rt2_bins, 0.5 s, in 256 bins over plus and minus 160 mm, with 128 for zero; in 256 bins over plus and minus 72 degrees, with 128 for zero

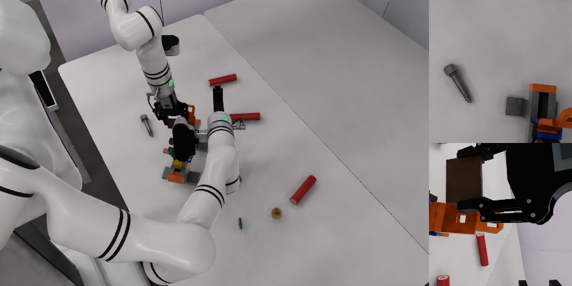R 459 32 206, 45 82 -36, 17 31 93, 28. L 339 52 151, 13 1 -99, 79 -61 9, 42. Camera 115 -540 935, 29 50 -82, 86 -51 0

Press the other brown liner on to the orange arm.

0 128 128 128 128 128 128 145 140 119 121 132 132 118 136
